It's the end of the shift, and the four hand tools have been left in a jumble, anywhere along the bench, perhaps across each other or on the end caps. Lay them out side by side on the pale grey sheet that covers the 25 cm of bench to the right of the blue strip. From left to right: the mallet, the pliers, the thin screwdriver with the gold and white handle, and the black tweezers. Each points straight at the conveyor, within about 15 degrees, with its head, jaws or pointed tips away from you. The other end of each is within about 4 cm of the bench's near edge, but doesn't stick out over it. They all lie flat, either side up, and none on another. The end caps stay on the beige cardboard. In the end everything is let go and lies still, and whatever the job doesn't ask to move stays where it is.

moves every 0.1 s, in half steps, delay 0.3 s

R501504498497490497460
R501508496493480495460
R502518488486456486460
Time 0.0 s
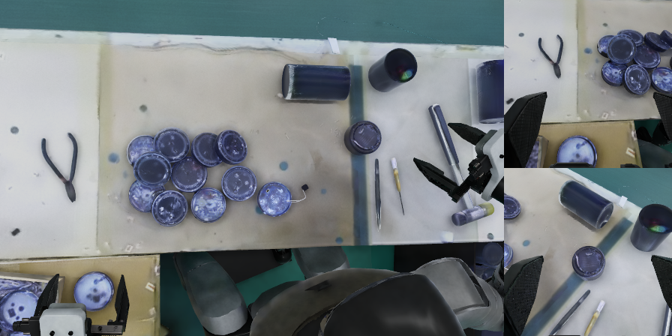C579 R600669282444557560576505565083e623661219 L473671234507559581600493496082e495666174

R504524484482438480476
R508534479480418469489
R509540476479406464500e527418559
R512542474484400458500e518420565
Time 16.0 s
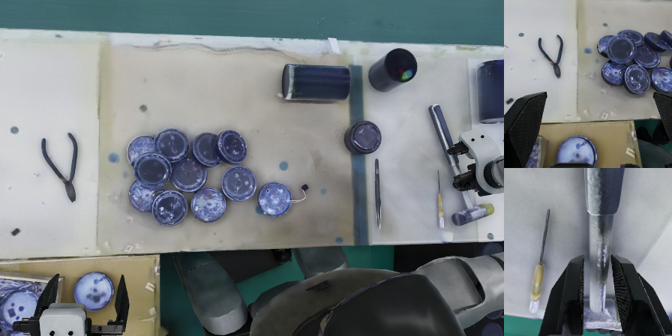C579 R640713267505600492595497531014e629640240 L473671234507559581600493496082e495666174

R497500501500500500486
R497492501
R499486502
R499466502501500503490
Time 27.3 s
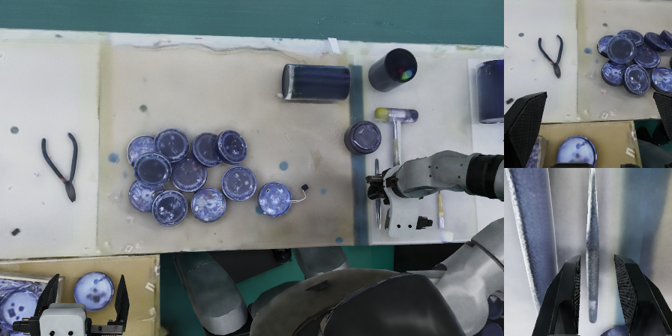C579 R597714261499599487400500502024e615627260 L473671234507559581600493496082e495666174

R503502499500500500493
R503502499500500500493
R502502501502500501493
R503492499
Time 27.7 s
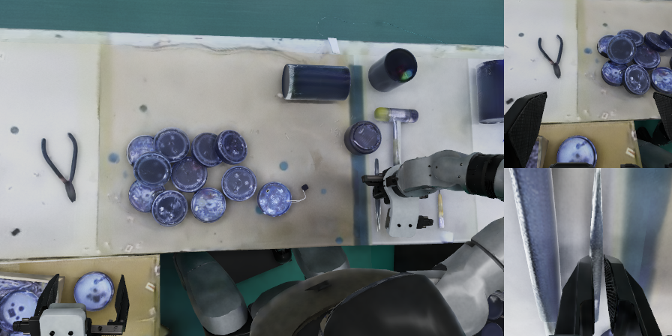C579 R597714261500599487400500502008e616627259 L473671234507559581600493496082e495666174

R502480501
R503454499
R502436494
R499442491
R498458489496496500493
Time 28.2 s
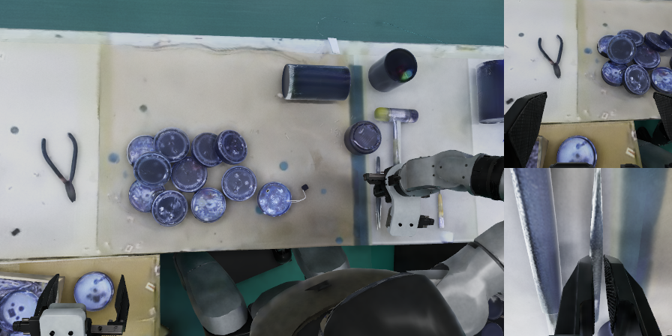C579 R598711263500599490400500503008e618625256 L473671234507559581600493496082e495666174

R499478491
R499490497
hold
hold
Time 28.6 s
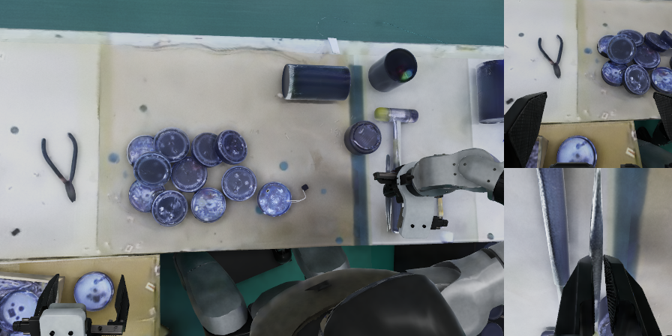C579 R598702262499599489400500503008e622624250 L473671234507559581600493496082e495666174

hold
hold
R504498501500510500493
R511498500500520500493
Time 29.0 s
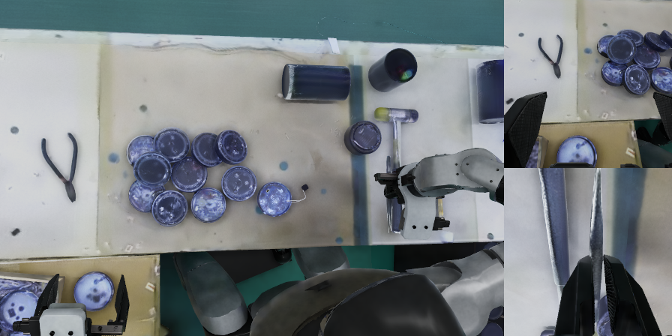C579 R598702262499599488400500503008e623624249 L473671234507559581600493496082e495666174

R522498500501546498493
R530498500499564497493
R541498498499588497493
R548498497499602497493
R553496496497610497493
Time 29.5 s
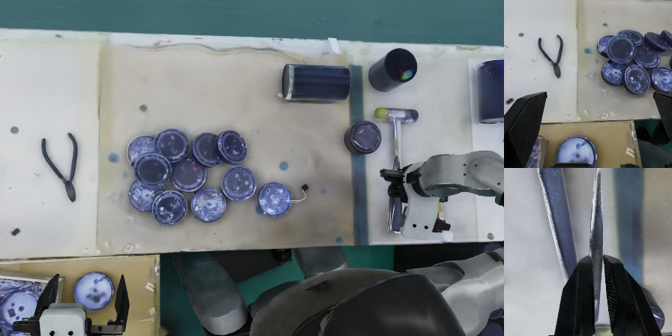C579 R600701262497599489403500525008e625624245 L473671234507559581600493496082e495666174

R553496496496612499493
R555496497496612499493
R554496499498614499493
R556498500496612499493
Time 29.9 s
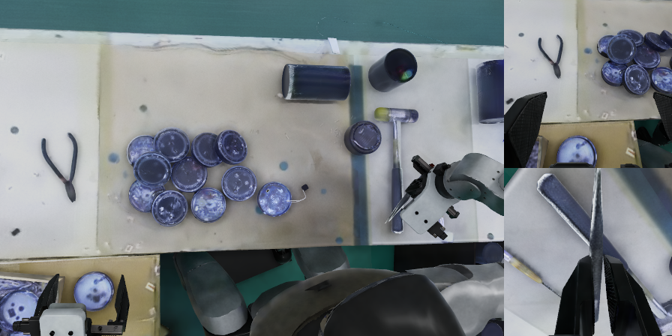C579 R609701261491599492438501579008e629625234 L473671234507559581600493496082e495666174

R556500498496614499493
R558502498497614497493e503520465
R558504498499614497493e504526467
R560506495497614497493
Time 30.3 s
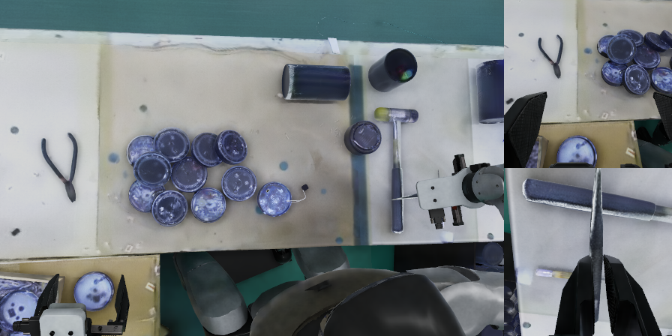C579 R618700261487599498502502600008e630627226 L473671234507559581600493496082e495666174

R564508490494614498493
R564506490494614498493
R565504492497614497493
R557512489495602496493
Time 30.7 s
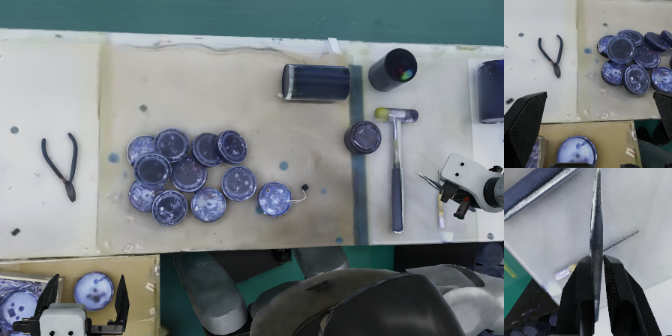C579 R627701262489599508566502575008e631632222 L473671234507559581600493496082e495666174

R552520487495590496493
R542532486493566495493
R532542482493546495493
R523544485494522493493
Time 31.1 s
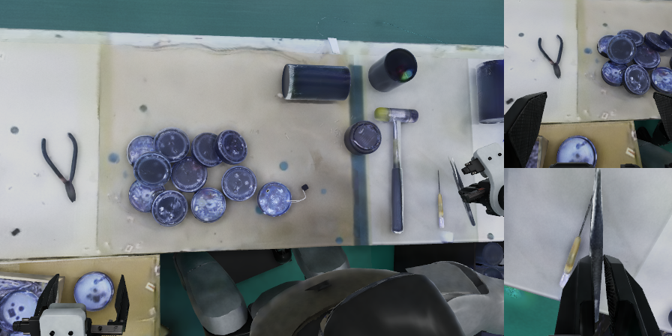C579 R636703263495599514598502522008e630640221 L473671234507559581600493496082e495666174

R515542489496508494493
R514528492496500492493
R515518495496500492493
R513508494498500493493
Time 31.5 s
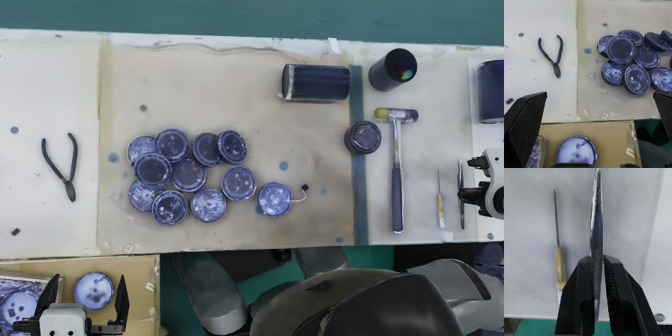C579 R638711262496599512600504502008e630647221 L473671234507559581600493496082e495666174

R512504496498500493493
R512500496498498493493
R511498498498498493493
R511496498
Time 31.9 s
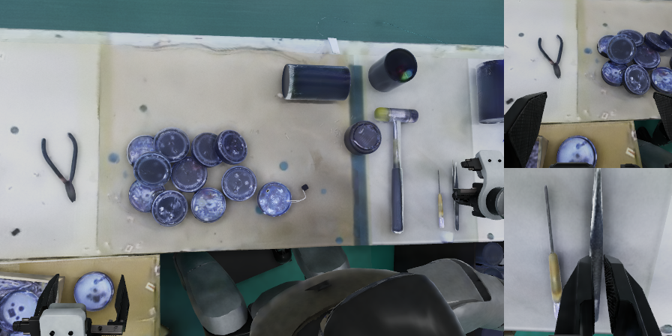C579 R638714261497599512600503501008e629649222 L473671234507559581600493496082e495666174

R511496498
R511496498
R507498498
R504498500
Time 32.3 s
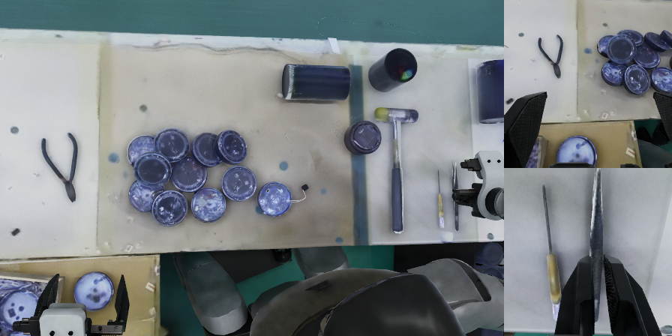C579 R638714261498599512600502501008e629649222 L473671234507559581600493496082e495666174

R504498500
hold
hold
hold
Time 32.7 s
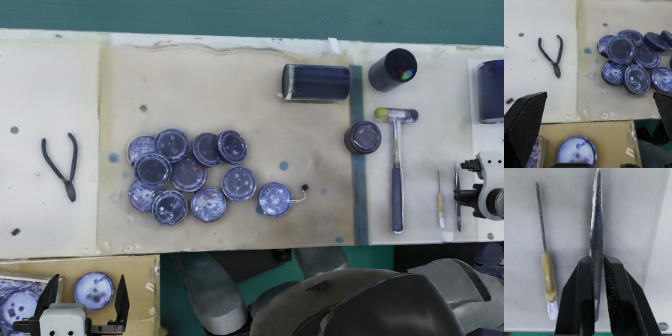C579 R639714261500599511600500502008e629649221 L473671234507559581600493496082e495666174

hold
hold
R500500500499500502519
R500500500499500502519
R500500500500500500514
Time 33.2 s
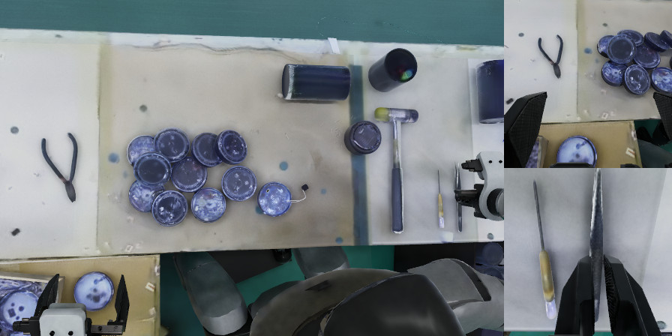C579 R640714261500599511600499502008e629649221 L473671234507559581600493496082e495666174

hold
hold
hold
hold
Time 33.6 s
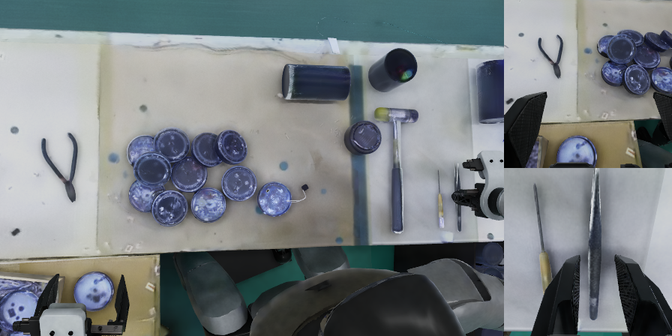C579 R640713261500599511600500502025e629649222 L473671234507559581600493496082e495666174

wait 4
R500494500 L494508511496498500460
R500486500 L490516520492496499460
R499468502 L479538545480490497466
R498452506501500503500 L466554562470482495485
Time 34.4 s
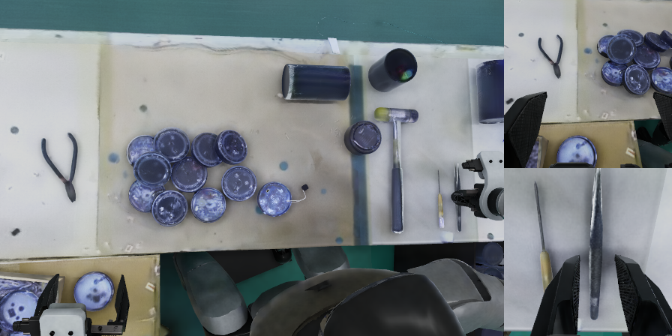C579 R640713261500599511600500502025e629648221 L473671234508559580600493496068e493666175

R496444505 L459574576460478492495
R496442505 L456588577454474491500
R495454507 L457598576447474493500
R497466507503500503500e503468503 L464602572443478493500
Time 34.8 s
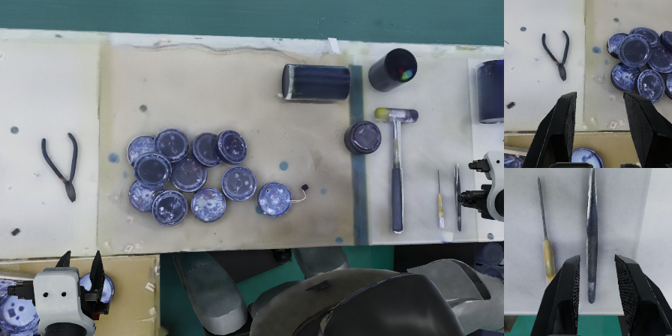C579 R640707260500599510600499502025e630645221 L468678246503569573600492504035e485664185

R497482507e502474505 L476596564448482491500
R497492507 L475594555449484494500
R498496510 L477574534460488500500
R500498504 L476552519469490503500
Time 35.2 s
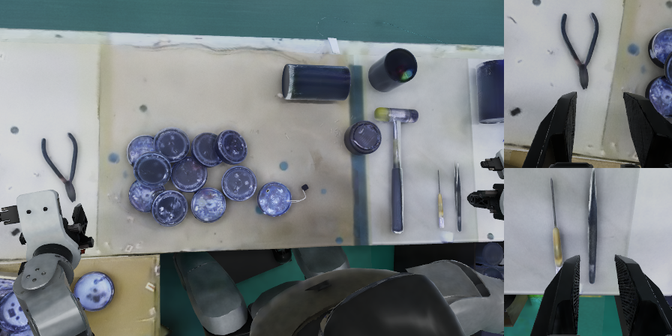C579 R640700260499600510600500502025e631640220 L460692261496586550598493520035e476659203

R501498503 L484530503483496504500
L490508505494498504500
L495496507
L496492509
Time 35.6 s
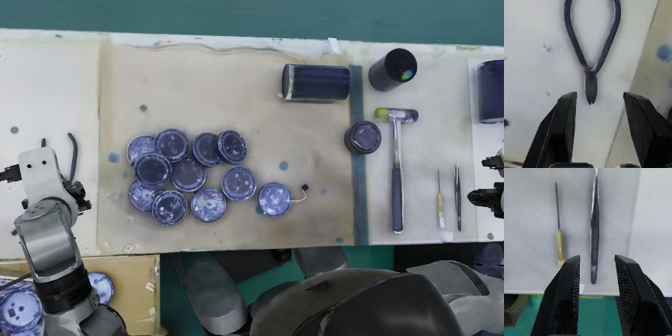C579 R639700261499599511600501502025e631639221 L457703266495595531596497527035e475657216

L498490510
L498488510
L499492508
L500494506
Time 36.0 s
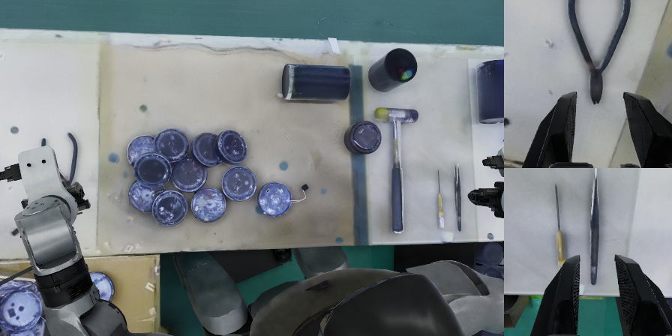C579 R640700261499599511600501502025e631639221 L457703266494595530596497527035e475656217

L499494504
L499496502
hold
hold
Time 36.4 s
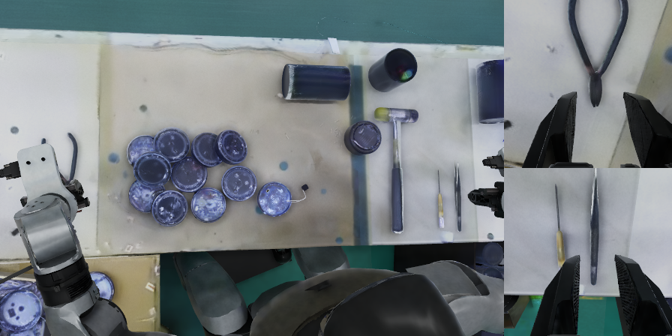C579 R640700261499599511600501502025e631639221 L457703266494595531596498527035e475656217

hold
L499510502
L499520504
L496542505497502501500
L497560503496502500500
L497562501495502502500
L498554499
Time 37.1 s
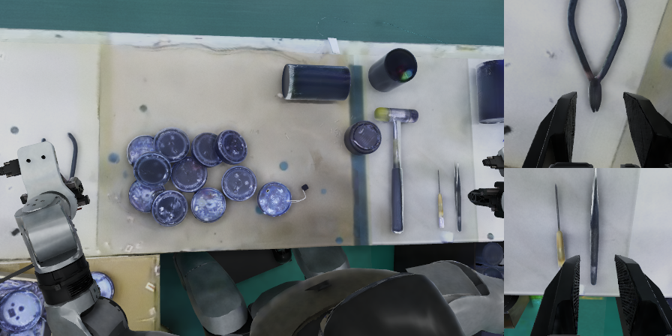C579 R640700261499599511600501502025e631639221 L457705268493594532596498526035e476657218

L497538497
L498526495
L500516494
L504510495
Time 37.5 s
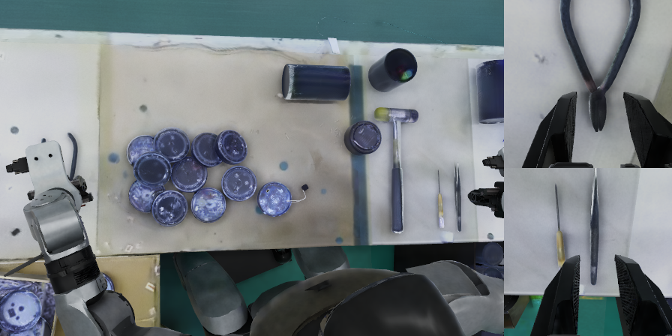C579 R640700261499599511600501502025e631639221 L456713269492595531597499526035e477660219

L504508495e497494501
L504508495
L506508496
L505506498
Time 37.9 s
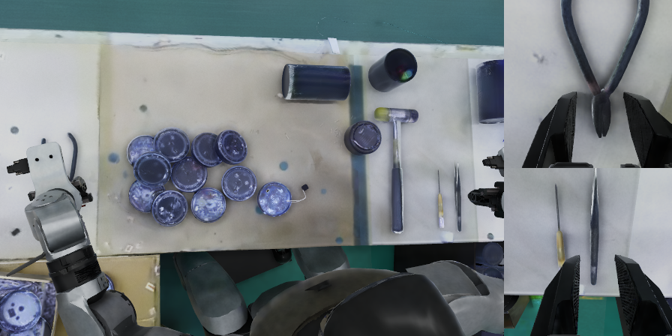C579 R640700261499599511600501502025e631639221 L456714268492595531597500526035e478660219

L503506497
L503506497
L503506497
L503506497
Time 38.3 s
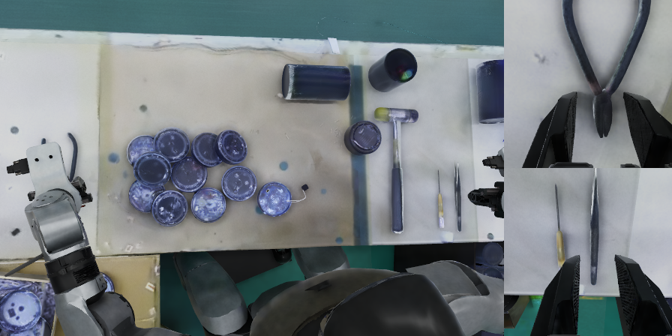C579 R640700261499599511600501502025e631639221 L456714268492595531597500525035e477660219

L503506497
L503506497
L503506497
L503504497496500499466
L503502497496500499466
L502504494496500499481
L502502494498500499485
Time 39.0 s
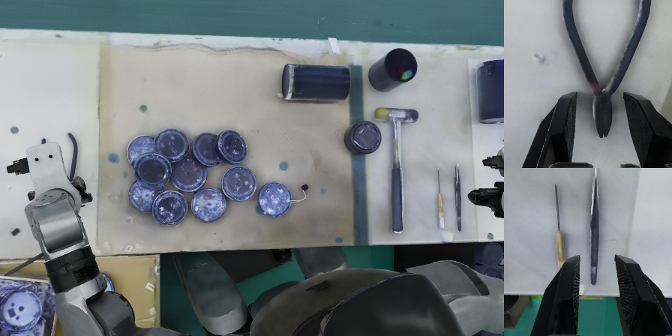C579 R640700261499599511600501502025e631639221 L456714269492595531597500525020e477659219

L502496494498500499485
L502488494498500499485
L500468496
L496448499
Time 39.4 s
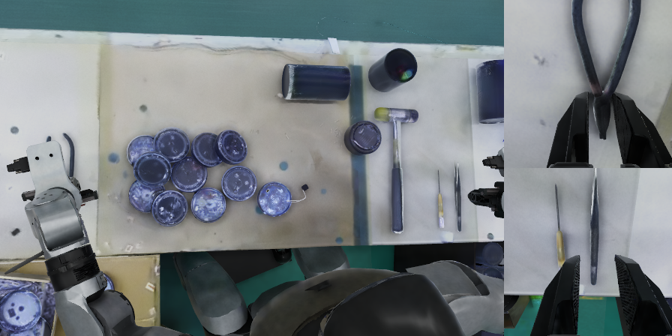C579 R640700261499599511600501502025e631639221 L456714268492595530597501525016e477659220

L494432504503500499490
L496428509
L495444507
L499462504
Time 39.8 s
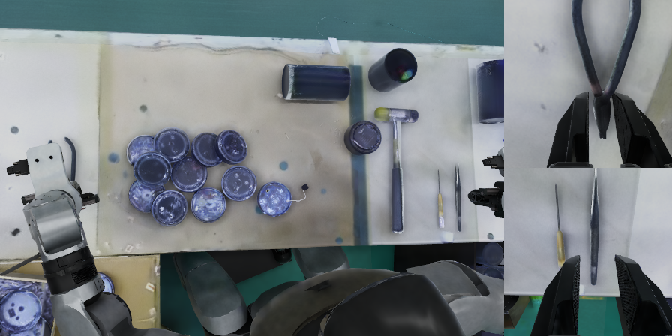C579 R640700261499599511600501502025e631639221 L457709267493596527597500525016e476657219

L496474505
L496482505
L495486507
L493486508
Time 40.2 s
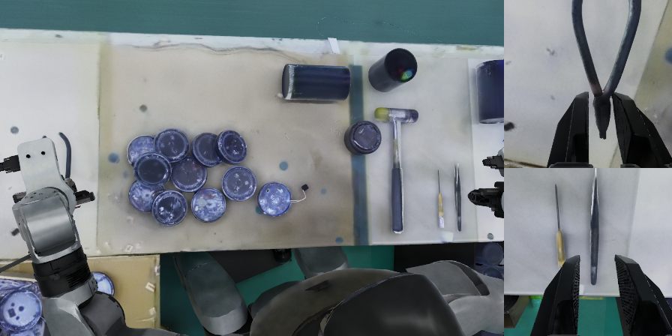C579 R640700261499599511600501502025e631639221 L457702267494596527597499525016e475653220

L493488506
L492488505
L493490506
L498494506
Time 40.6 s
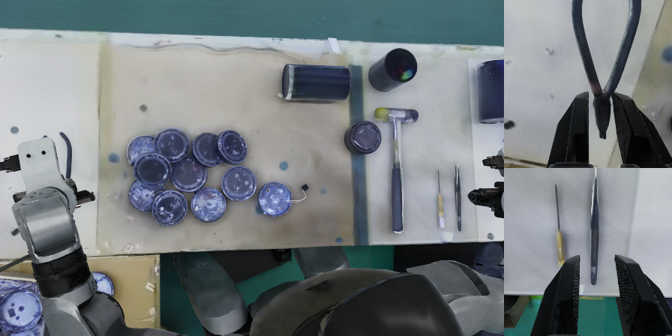C579 R640700261499599511600501502025e631639221 L457702267495596527597498525016e475653220

L499496504
Le497492497
hold
hold
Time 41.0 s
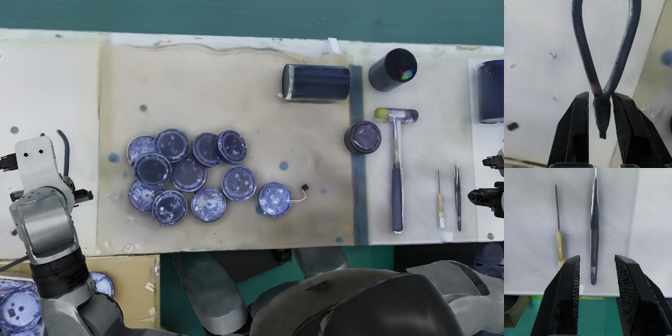C579 R640700261499599511600501502025e631639221 L456701268494596529597499525016e474652220

L501504498
hold
hold
hold
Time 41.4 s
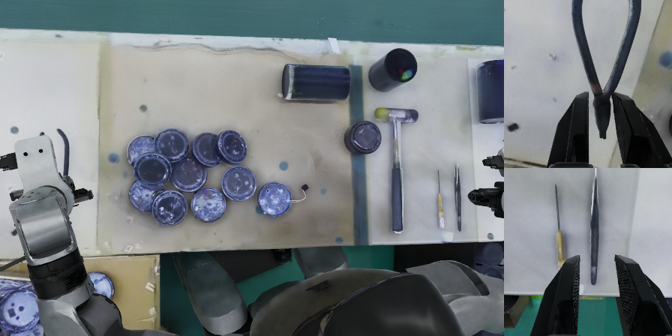C579 R640700261499599511600501502025e631639221 L456700268494595529597498525016e474652220

hold
hold
L514498503500508500490
L530498505500516500490
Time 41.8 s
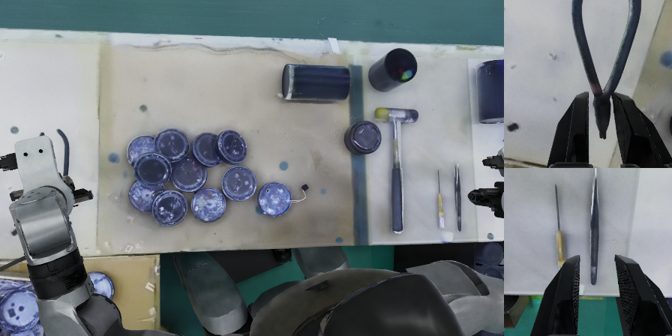C579 R640700261499599511600501502025e631639221 L456700268494596529597499525016e474652220

L568494513501540498490
L597494515499558497490
L633492520498580495490
L653490525498592495490
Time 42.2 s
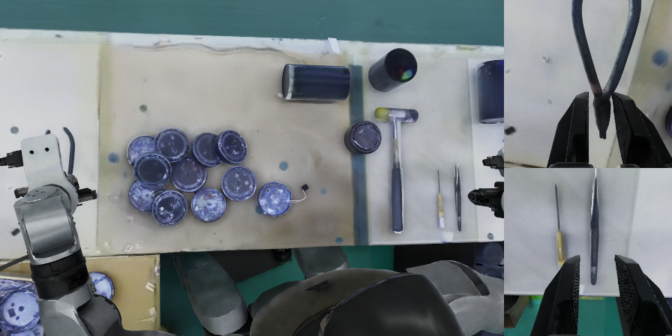C579 R640700261499599511600501502025e631639221 L460700269496595530599499516016e474651220

L659490526500596496490
L661496520497596497490
L659504519496596499490
L656508518497596501490
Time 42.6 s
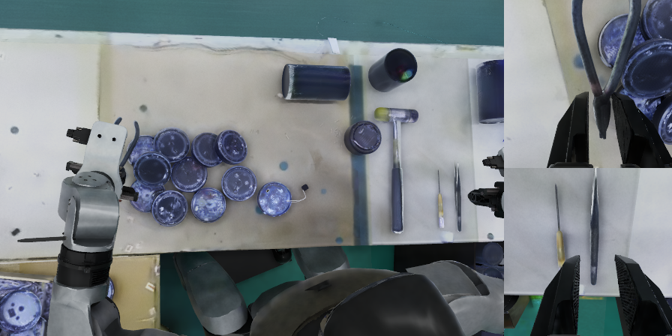C579 R640700261499599511600501502025e631639221 L485697274514595527594496465016e475649224

L653518515499594504490
L650520516500594504490
L644522516502590505490
L636522519504586506490
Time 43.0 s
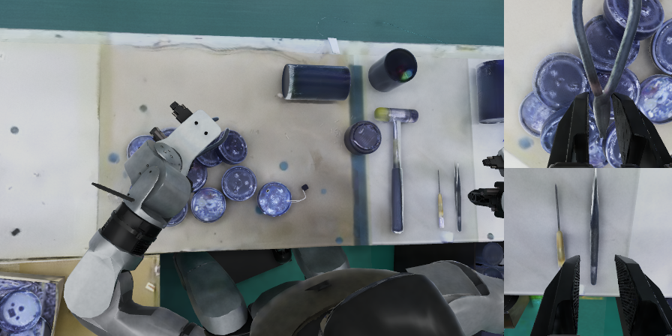C579 R640700261499599511600501502025e631639221 L514697278528595513558494418016e482646236

L619524519505576504490
L606526520506568502490
L570536518506548500490
L548544516506534500490
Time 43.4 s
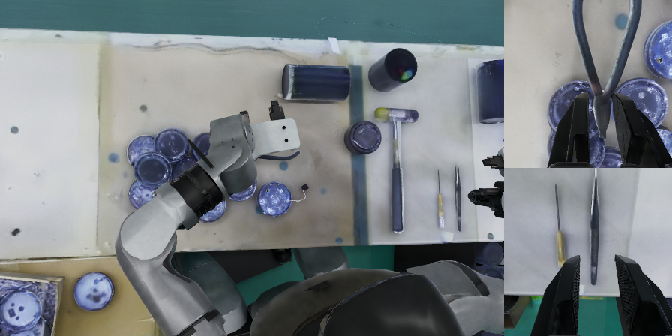C579 R640700261499599511600501502025e631639221 L541701280531595498505496400016e497647248

L522546510504518500490
L511546506503508499490
L503534503
L503524503
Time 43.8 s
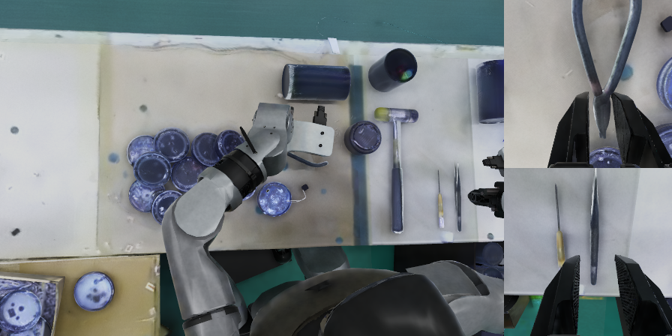C579 R640700261499599511600501502025e631639221 L551708282530595493482499402016e508650252

L506512500
L507508498
L507504498
L510502497
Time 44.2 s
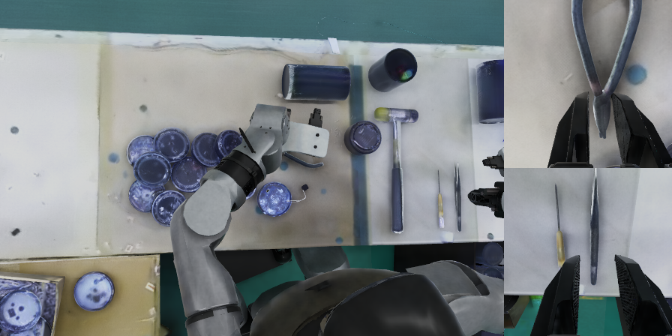C579 R640700261499599511600501502025e631639221 L550713283530595493482499402016e510653252

L510502497
L508502496
L505502498
hold
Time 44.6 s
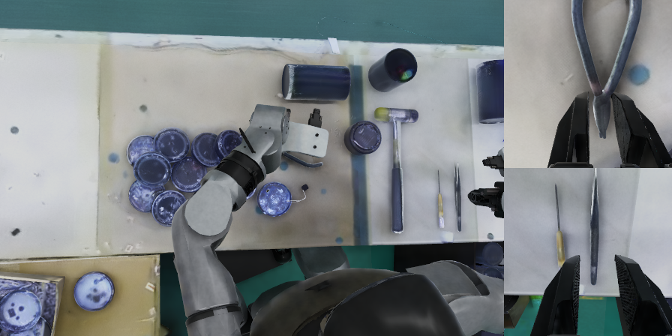C579 R640700261499599511600501502025e631639221 L550713283530595493481499402016e511653252

hold
hold
hold
hold
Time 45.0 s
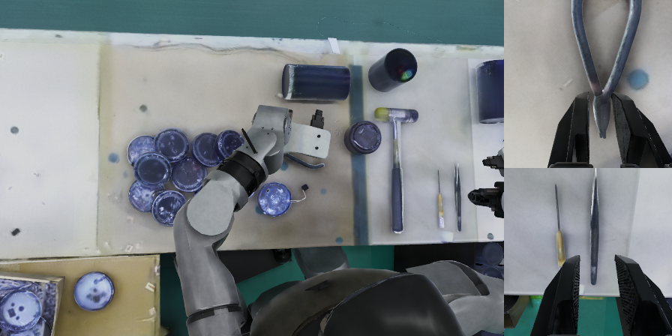C579 R640700261499599511600501502025e631639221 L551713283530595493481499402016e511653252

L500500500500500500514
L500500500500500500514
L500500500500500500510
hold
hold
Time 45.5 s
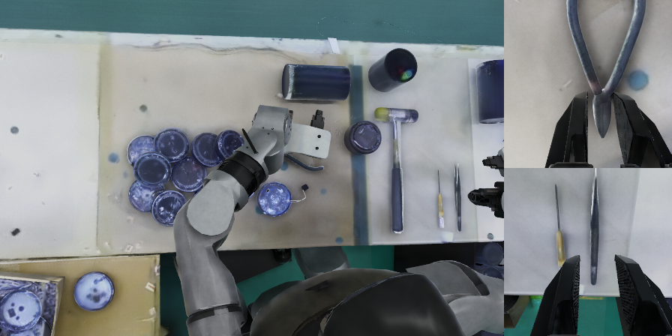C579 R640700261499599511600501502025e631639221 L551714282530595493481499402027e511653252

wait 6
R486500503502494501507 L500490500
R474500507502488501507 L500482500
R436498517506472502500 L500462500
R407496525509460504500 L499444502499498502500
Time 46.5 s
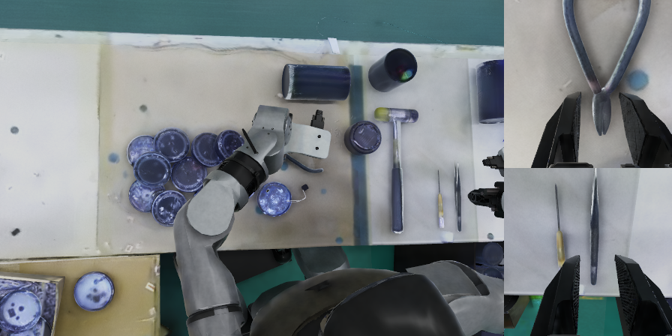C579 R639700261499599512600501502028e631639221 L551714282530595493481499402028e511652252

R374496529512448507500e501508513 L484432496498494499500
R358496532514440509500e503504531 L469428491497490497500
R346498530512436513500 L439436481498480493500
R344500529512436513500 L420444474498474489500
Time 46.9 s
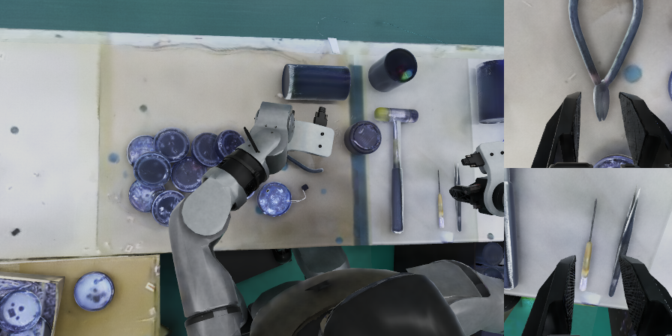C579 R626699266495598517597501523032e631641222 L550706283529596494482499402028e506649251

R348504524508436512500 L397454468499468485500
R350510518505438510500e483480607 L386462463500464483500
R357514512503442510500e469478617 L381464464503462482500
R363522506499444508500 L380464466504462482500e422500396
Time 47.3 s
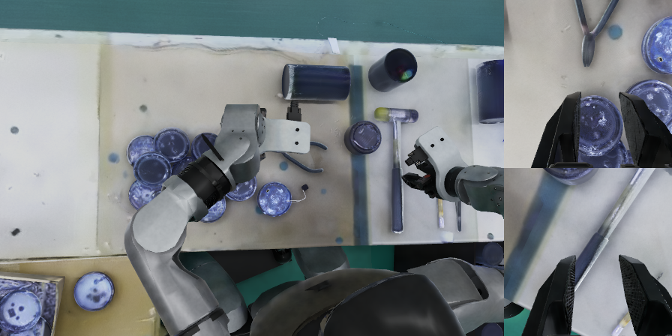C579 R599698274481596522580502560032e630642234 L533697280533594498499498400028e492644245

R369528502495446507500 L383462471506464483500e441498395
R380536496491444501500 L376458477510464485500
R405536503496448494500 L386458485513468488500
R417528511500454496500 L401464486511470487500
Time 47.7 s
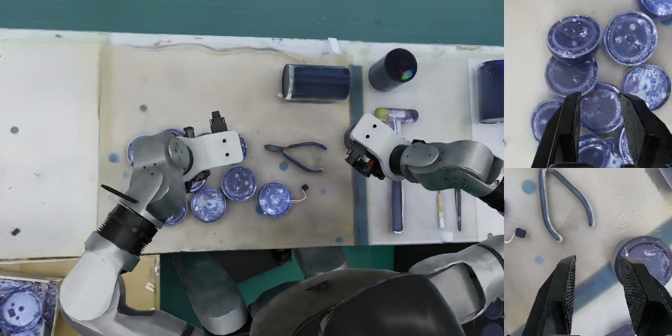C579 R570697281463591520552502585032e622644253 L509693272541591507527495404028e476642228

R445518516504468495500 L433472492510480491500
R460510515505476498500 L450478496507484492500
R481504510503488499500 L475486499504492495500
R488498508504494501500 L487490501503494497500
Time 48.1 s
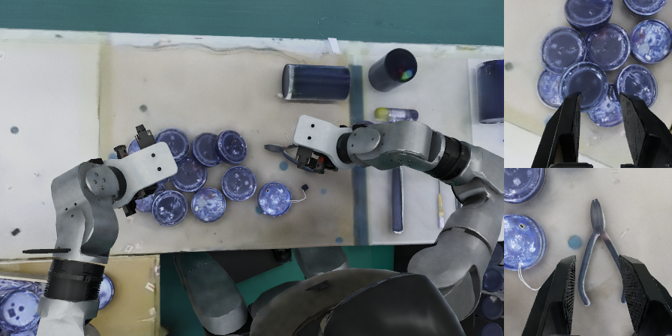C579 R552702281459591507526504596032e610653265 L490688269543588520544499410028e472640216

R494496504 L494492500
R492492504 L496494500
R494492504 L496494500
R492492504 L496494500
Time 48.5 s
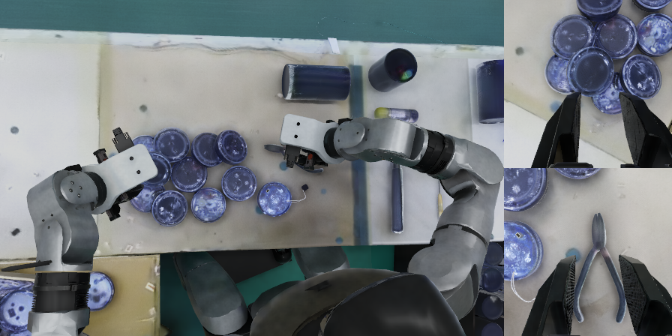C579 R551703282460591505522504597032e607654268 L488687268544587522546499411028e471639213

R494494504 L498496499
R497496503
R497496501
hold
